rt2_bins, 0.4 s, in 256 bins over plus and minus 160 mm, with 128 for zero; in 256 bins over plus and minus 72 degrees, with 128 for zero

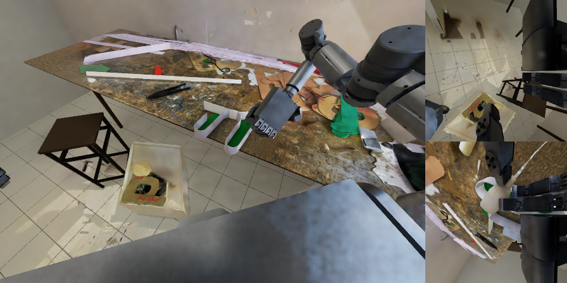R 449 -342 106, 80 6 -60, 10 -99 3, 9, tips -111 -57 137, -113 -80 132, -70 -77 125, -51 -80 42, -35 -101 41. L 404 671 101, -5 10 -99, 29 95 8, 83, tips -107 40 151, -144 128 148, -122 149 150, -47 84 40, -29 104 41. Base. Head -14 52. Camera 34 -16 568, 59 -15 -79, -25 -97 0

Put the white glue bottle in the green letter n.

0 145 144 139 147 159 75 244 128 128 128 128 128 128 128 128 128 128 128 128 128 128 128 128 128 128 128 128 128 131 128 128 128 128 128 128 128 128 128 128 128 128 128 128 128 128 128 128 128 128
